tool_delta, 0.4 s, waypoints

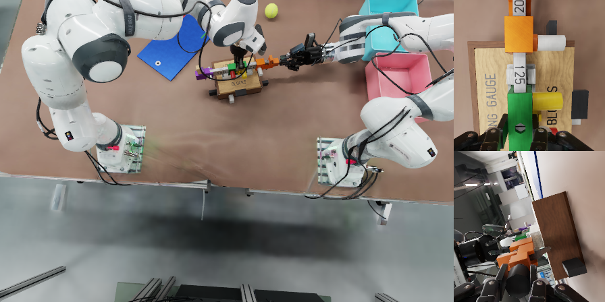R 262 925 632, -98 -1 -19, 4 95 -30, 28. L 51 903 591, -1 100 0, 19 0 -98, 28. Camera 1035, 0 98 22, 100 0 0

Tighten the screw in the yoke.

R498502500500500500513 L500500500500500500472
